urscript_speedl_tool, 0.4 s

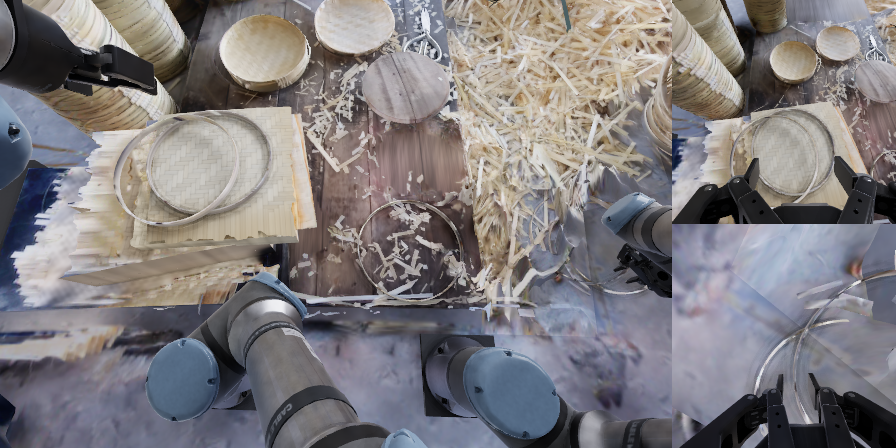R 705 776 147, 7 100 -3, -51 6 86, 32. L -292 325 316, 3 88 48, 100 -2 -4, 87. Camera 821, -2 94 34, 100 2 0

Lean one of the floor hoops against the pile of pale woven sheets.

speedl(in_tool([0.000, 0.000, -0.001, -0.01, 0.00, 0.00]), a=5) # right
rq_move(255) # right
speedl(in_tool([0.000, 0.000, 0.000, 0.00, 0.00, 0.00]), a=5) # left
rq_move(1) # left
